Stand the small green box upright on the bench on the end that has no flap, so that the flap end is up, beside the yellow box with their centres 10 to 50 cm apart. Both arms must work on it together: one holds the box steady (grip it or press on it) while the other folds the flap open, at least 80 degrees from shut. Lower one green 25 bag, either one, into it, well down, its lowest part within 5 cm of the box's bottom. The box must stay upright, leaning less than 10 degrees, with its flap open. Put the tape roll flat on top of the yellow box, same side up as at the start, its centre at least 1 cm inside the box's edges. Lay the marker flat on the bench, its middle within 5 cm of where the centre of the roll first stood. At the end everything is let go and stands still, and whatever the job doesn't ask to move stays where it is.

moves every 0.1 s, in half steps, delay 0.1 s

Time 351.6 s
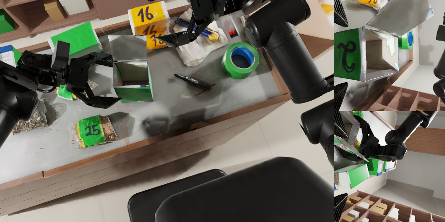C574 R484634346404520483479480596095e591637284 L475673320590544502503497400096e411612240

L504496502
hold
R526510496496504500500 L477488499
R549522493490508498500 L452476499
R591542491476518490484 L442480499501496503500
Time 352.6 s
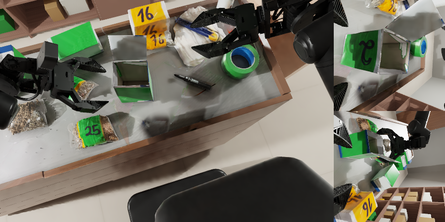C574 R517648341408540496502513599064e615635272 L464673316580559510519490402096e403604231

R637548469496524433490 L504508456477476549500e484462482
R634552470506524431500 L502504455476480551500e500474511
R612550472511520439500 L503498458477486553500
R590546473510516450500 L504492456476490555500
R555542478506508470500 L493480449480500563500
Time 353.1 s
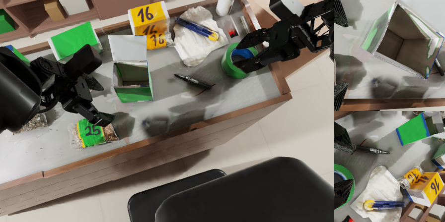C574 R549661335444582513530506595051e631623269 L463677304543590505546483413096e402594232

R532538485504502486500 L487472444481510570500
R516526494 L481466453489520563500
R506512496 L480466459495524552500
L467476475502516536500
L465482490505510524500e521438513
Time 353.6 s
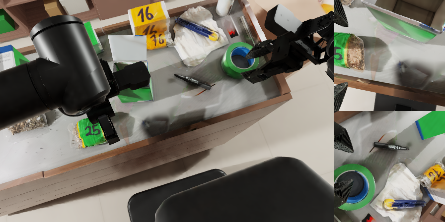C574 R555667332453587516533501594051e634621266 L459672290493599492542496410096e415580253

R500498504 L480494491502504510500e506470502
R500498504 L494498499
L497498503
hold
hold
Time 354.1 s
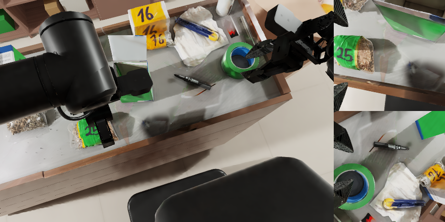C574 R555667332453587516533500594051e634621266 L456670289486599494540500408096e418574255

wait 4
L499522502
L499542502
L499562497
L499568497e512518514
L498558495e512506512
L491542496
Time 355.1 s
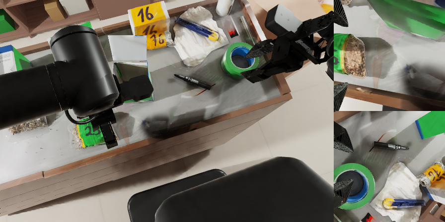C574 R555667332453587516533500594051e634621266 L456682290487599494539500408096e418578256

L496528500
L498524499
L501514498499500502460e511488509
L500506500499500502460e510484507
L496498505501500503460
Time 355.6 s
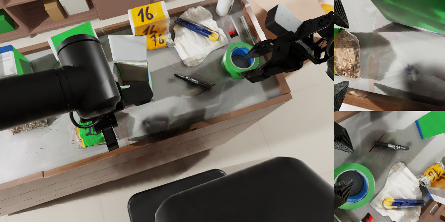C574 R555667332453587516533500594051e634621266 L455688289486599494539500408077e420578257

L497500501500500500475
L497502501500500500477
L497502501500500500478
L498502499500500500478
hold
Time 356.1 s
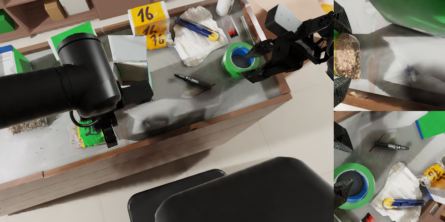C574 R555667332453587516533500594051e634621266 L455687289486599494540500408074e418577255

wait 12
L500492500504500486490
L500482500507500473490
L498462499512498451490
L496446498516498437490
L486440496519498430490
L482440497520498428490
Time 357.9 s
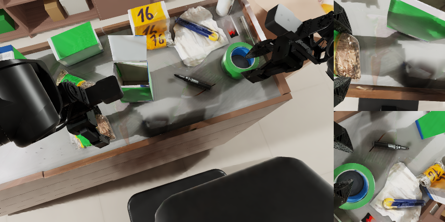C574 R555667332453587516533500594051e634621266 L456680289525597503537493408073e402576232

L472442495520496428490
L467444497519496430490
L464426504521486435490
L467408510522478438490
L491386531530462454490
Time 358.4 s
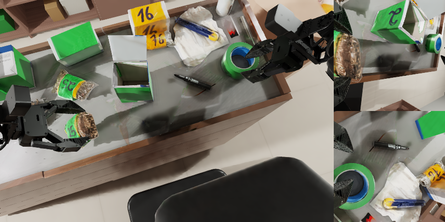C574 R555667332453586516533500594051e634621266 L451663288576562521535487407073e395586197

L511378546535446469490
L544376554539442486490
L558388557537444500490
L568408551527452507490e510486467
L565424547523456508490e494478508
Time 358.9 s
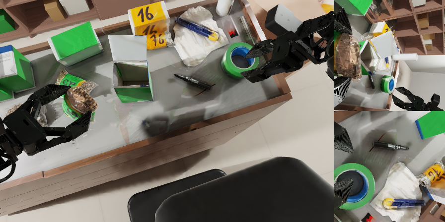C574 R555667332453586516533500594051e634621266 L455639302560538571575504434073e399591176

L563446542517462507490
L560458538514464504490
L555456543515466500490
L554460541514468497490
L551466544513466490490
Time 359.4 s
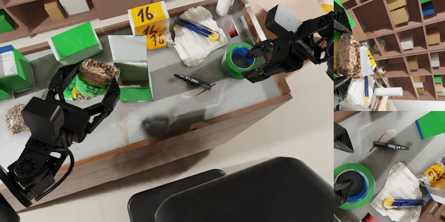C574 R555667332453586516533500594051e634621266 L465627314525528593594515470073e396588190

L549470547513464486490
L548486551511464479490
L542496555509462473490
L533516540505476478490e542560605
L528528527504490486490e531560550
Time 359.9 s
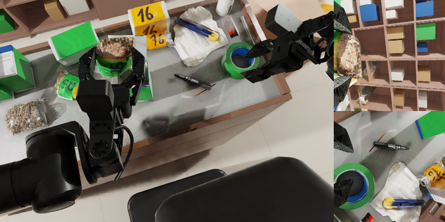C574 R555667332453586516533500594051e634621266 L473624326495519598600501505073e399592227

L508518512502494494490
L506500507
L504484506
L504486506
L505486504
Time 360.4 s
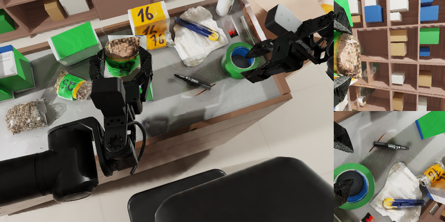C574 R555667332453586516533500594051e634621266 L475629328491520598600498509073e403598233

L505486504
L501490503
L502494501
L502496501
hold
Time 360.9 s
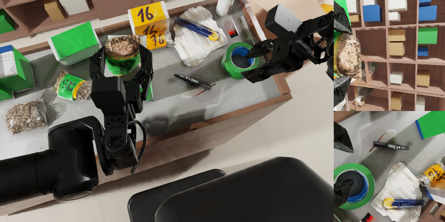C574 R555667332453586516533500594051e634621266 L475627329492518598600497509073e403600233

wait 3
L501518498506500501490
L500536496513500501490
L499578491506500501490
L499598491502500501490
L503596493e516572478
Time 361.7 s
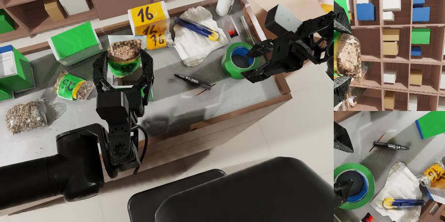C574 R555667332453586516533500594051e634621266 L475634328492509599600497509073e405605232

L503590493e515568474
L501570494
L500554496
L503536499
L502532496
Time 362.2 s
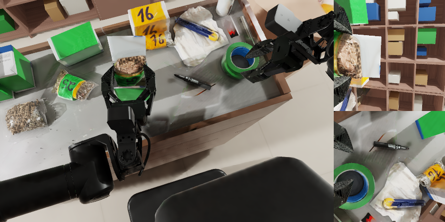C574 R555667332453586516533500594051e634621266 L476650328491510599600497509073e408617229

L503518497500500500514e504518486
L503510497500502500514e501514487
L501506498498500499511
L495512496496500500505
L498514495
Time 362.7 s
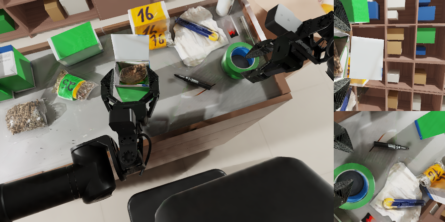C574 R555667332453586516533500594051e634621266 L476651328492508599600496508085e409619228

L497516497
L499512497
L499508497
L501506498
hold
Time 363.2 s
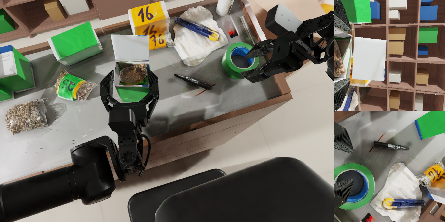C574 R555667332453586516533500594051e634622266 L476652328492509599600497508085e408619227

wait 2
R494528504 L484492487
R488556508 L468482473
R483572499 L437476454504506495510
R482566497 L421474440507514490510
R486550496 L419484413501502498508e459452372
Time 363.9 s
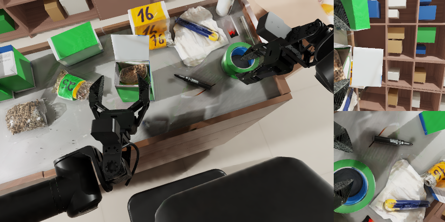C574 R553676334453586518533499594051e632625264 L468649321497508600600494503089e403614218

R489536495 L441482394496492505500e476460383
R493520497498500499460 L470484411497490503500
R495508496500500500460 L475488437497490503500
R487478501500500500460 L492496468
R477452503500500500476 L497498488
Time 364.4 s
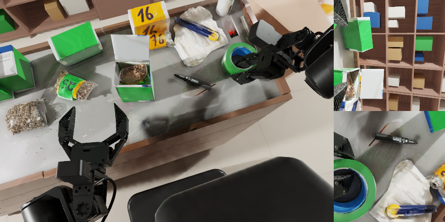C574 R552682334454587517534500594023e630627266 L457645302492510599600496508095e397605197

R436428516502492494480
R407418530507486488480
R397422539509482489480
R408434541508484491490
R404442542505482489490
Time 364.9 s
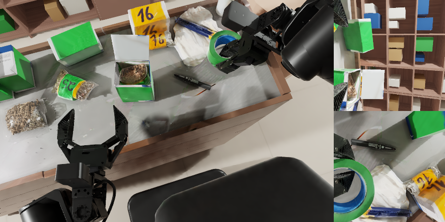C574 R536669337459590514526497597021e618620285 L457645301492510599600496509095e397604196

R392438550505478489490
R377430563505474493490
R369434562503470499490
R369444564499468506490
R370450566497466512490
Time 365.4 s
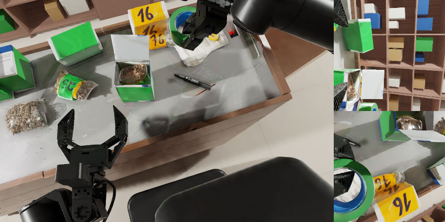C574 R508657349461592504504497600021e596603304 L457645301492510599600496509095e397604196

R389470561496470516490
R403484554494472519490
R439514535495484511490
R467536521498496504490
R483536504
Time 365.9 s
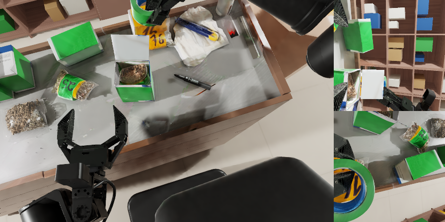C574 R486654362451587492482499598021e576597308 L457645301492510599600496509095e397604196

R493532497
R497518497
R497508497
R497504497
R497504497
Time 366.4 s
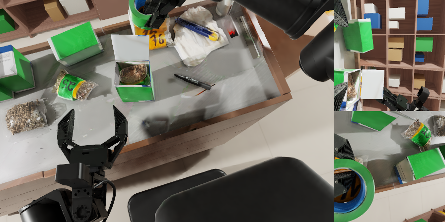C574 R485658362451587491482499598021e574599308 L457645301492510599600496509095e397604196

R497504497
R497504497
R497502497
hold
R499502497498500499525
R499502497498500499525
R500500500500500500522
R501498503500500500510
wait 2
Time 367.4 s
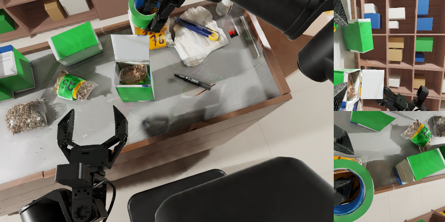C574 R484659362451587491482500598045e574599308 L457645301492510599600496509095e397604196

hold
hold
R508470501
R516442503
R525424508503500503500
R532422511
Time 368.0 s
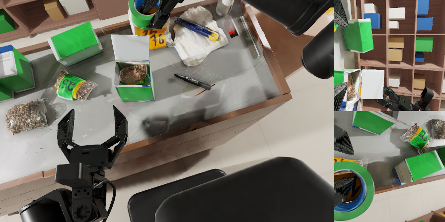C574 R486651361451586490481500598045e580599307 L457645301492510599600496509095e397604196

R542452503507498525500
R545478497513496545500
R583526474509506556493
R597548450503514560493
R610572425490530533492
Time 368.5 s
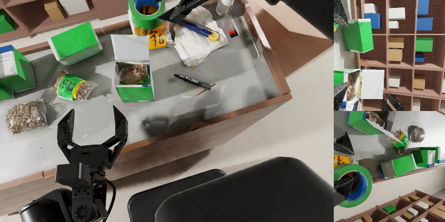C574 R495643359424565497483485597042e602606301 L457645301492510599600496509095e397604196

R609588407478544506495e632544384
R585576397476550479500e585518419
R574574399474554463500
R547548411481542464500
R533536433485534468500
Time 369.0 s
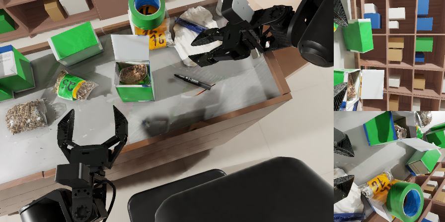C574 R518661338433572518526499597036e625617282 L457645301492510599600496509095e397604196

R514526452489526476500
R502520460493520482500
R497526471495512491500
R509538480497508492500
R504528484e519488497
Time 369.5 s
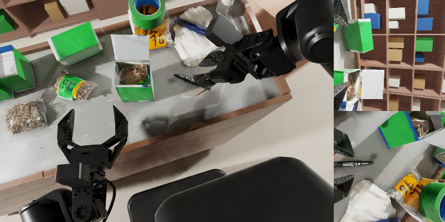C574 R522669328452584524544499590036e615626283 L457645301492510599600496509095e397604196

R500514489e519480502
R510502507
R505500504
hold
hold
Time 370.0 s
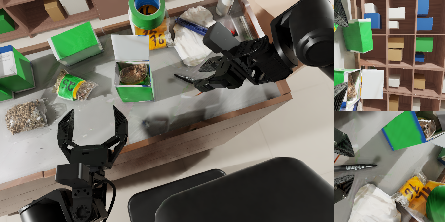C574 R522672326453585523545500589036e617624283 L457645301492510599600496509095e397604196

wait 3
R495522507500492500500
R489544511500486500500
R488552503500488500500
R488552502500492500500e513482505
R493542501e508484506
R500534504
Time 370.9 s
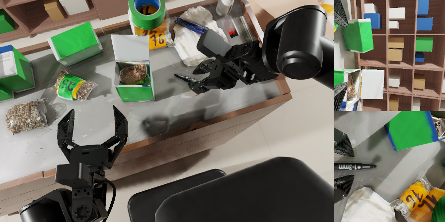C574 R519683328450584520538501593036e619623283 L457645301492510599600496509095e397604196

R498514504501500498465
R498504499500500500465
R496498498500500500474
R496500498500500500486
R496500498500500500486
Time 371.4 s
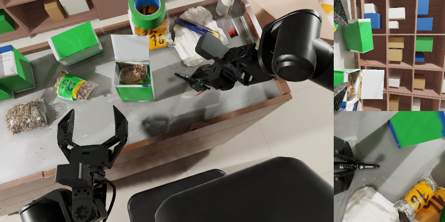C574 R520685329451585520538500592015e619622283 L457645301492510599600496509095e397604196

R498500499500500500486
R513480501
R525462502
R565462515506490502490
R599470523508482501490e599404462
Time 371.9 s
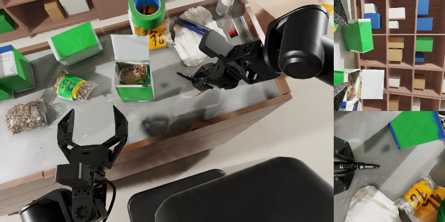C574 R522680329449584519536501593015e622619282 L457645301492510599600496509095e397604196

R637494535509476495490
R641508536506470496490
R629518544501468494490
R611526545495468491490
R567526542493476495490
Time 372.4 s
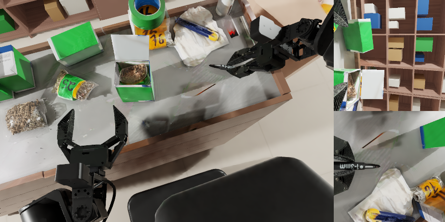C574 R549679337445583507509497600015e639600274 L457645301492510599600496509095e397604196

R540524539495484496490
R508524521496492498490
R501522513
R497512503
R498506499
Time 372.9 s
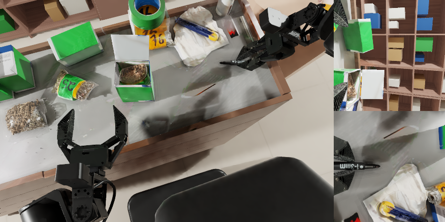C574 R557684343447585500500500600015e637603276 L457645301492510599600496509095e397604196

hold
hold
R498502499500498500521
R498502499500498500521
R498502499499500502518
R500500500500500500508
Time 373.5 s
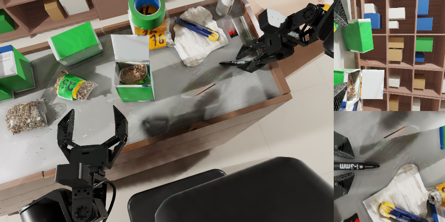C574 R557685343447585499499500600030e637603276 L457645301492510599600496509095e397604196

hold
hold
hold
hold
R507476499
R516456498
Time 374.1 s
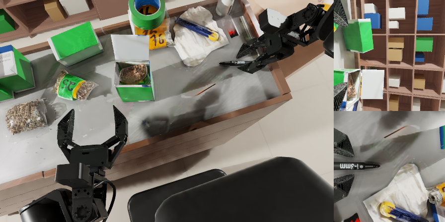C574 R557684343447585499499501600035e637602276 L457645301492510599600496509095e397604196

R533422505
R543402507
R539412510
R531434509
R516466503
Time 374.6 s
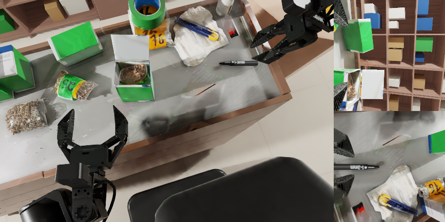C574 R564667343447585499499501600035e641594273 L457645301492510599600496509095e397604196

R508486506
R502498501
hold
hold
hold
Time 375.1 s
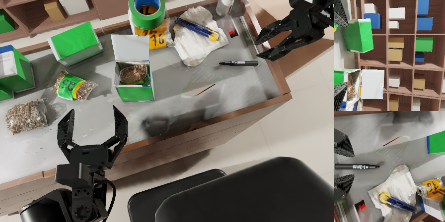C574 R565664343447585499499500600035e642592272 L457645301492510599600496509095e397604196

hold
hold
hold
hold
hold
